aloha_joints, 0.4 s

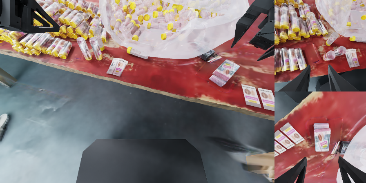R joints -124 48 116 -111 -83 75 69, 437 -236 103, 8 -10 -99, 73 68 0, 58. L joints 99 -73 -88 131 105 36 -50, 499 244 117, 57 -36 -74, -38 -91 15, 32. Torso joints 260. Base. Camera 219 25 274, 51 0 -86, 0 -100 1
[1.719, -1.278, -1.529, 2.293, 1.827, 0.637, -0.875, 0.32, -2.160, 0.842, 2.029, -1.935, -1.447, 1.306, 1.202, 0.58, 0.260, 0.000, 0.000, 0.000]

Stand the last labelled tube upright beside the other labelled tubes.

[1.709, -1.131, -1.515, 2.154, 1.795, 0.761, -1.150, 0.33, -2.162, 0.839, 2.032, -1.931, -1.447, 1.306, 1.203, 0.58, 0.260, 0.000, 0.000, 0.000]
